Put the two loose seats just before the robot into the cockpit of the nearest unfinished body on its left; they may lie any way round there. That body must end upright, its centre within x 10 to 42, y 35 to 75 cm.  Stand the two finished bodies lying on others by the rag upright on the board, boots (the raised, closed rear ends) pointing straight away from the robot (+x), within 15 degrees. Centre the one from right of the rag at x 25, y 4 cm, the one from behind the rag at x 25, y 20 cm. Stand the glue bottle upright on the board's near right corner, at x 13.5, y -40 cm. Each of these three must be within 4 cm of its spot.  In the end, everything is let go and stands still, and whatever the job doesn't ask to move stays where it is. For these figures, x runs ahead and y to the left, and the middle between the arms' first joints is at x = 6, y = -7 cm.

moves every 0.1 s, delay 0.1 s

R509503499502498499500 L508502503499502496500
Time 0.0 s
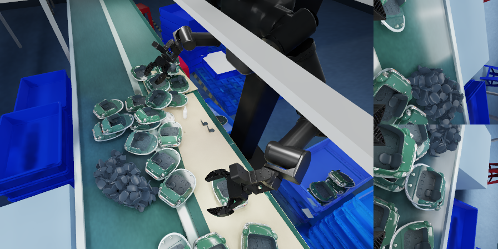C549 R442682494439558447436503577105e562631545 L512684325419558502500496600105e619630387

R517506497504495498500 L516503506498503493500
R536514495508490495488e505480528 L532505513497507486488
R550518493511486493488e505474535 L546508518496510481488
R562523492513483492480 L554508521494512477479
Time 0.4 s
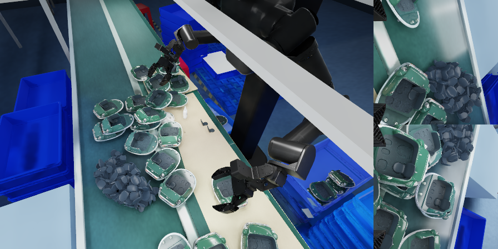C549 R451685493447565446429500570101e564626551 L521687329429570506506498600101e625625385

R566524490513482491485 L559510524494512475484
R569525489513481490481 L556509523495512476482
R568523489514481491487 L552509522496511478488
R564521490513483492484 L537506517497509484490
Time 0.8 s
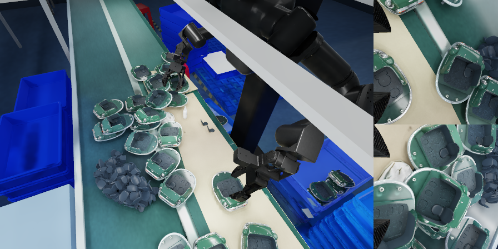C549 R477695490469581451413497550079e563616563 L545690337458590509523501597079e636612380

R560519489511484492489 L525504513498506489494
R544514492508488494490 L512502506499503495500
R528509493505492496494 L504501503
R512504496502496499500
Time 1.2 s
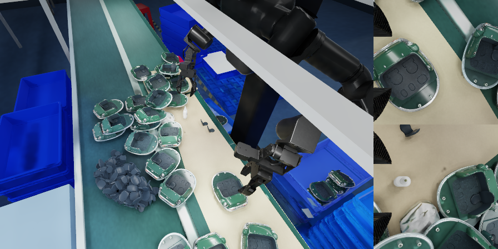C549 R498702488486590459405500532065e558613569 L553692341470595509530500595071e639606377

R503500497
hold
hold
hold
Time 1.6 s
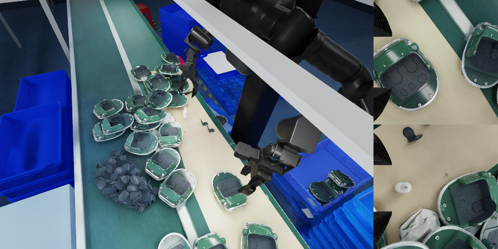C549 R500703487487591459404500529063e556613569 L553692341470595509530500595071e639605377

L502504502500503500500
L503507504499507500500
L506515507498514500493
L508521510497520501493
L513526513497524501488
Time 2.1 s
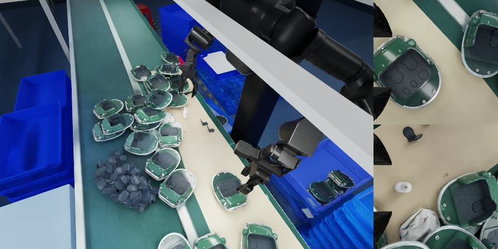C549 R500703487487591459404500529063e556613569 L554696343470595511545503589068e640603376

L514528515497526500492
R500508497 L515529514497527500489
R500517494500501500500 L514529515497527500492
R499528490500502499493 L515530514497526500489
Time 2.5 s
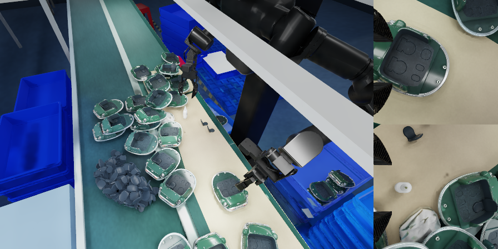C549 R500705486487591460404500530063e556614568 L558706349474595517575509565055e639598370

R498535487500502499493 L513529515497527501492
R496535485500501500495 L511527512497524501490
R495532485 L509525511497520500493
R495525488 L506526507498512500495
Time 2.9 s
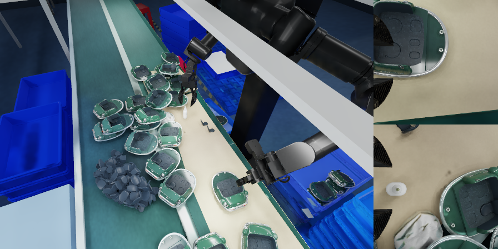C549 R499718482487591460405500531057e554621563 L563718354479596521593513534044e633597362

R496520490 L502528504500506500500
R497516492 L501523501
R498514493 L499517499
R498508496500500500460 L498508499500500500460
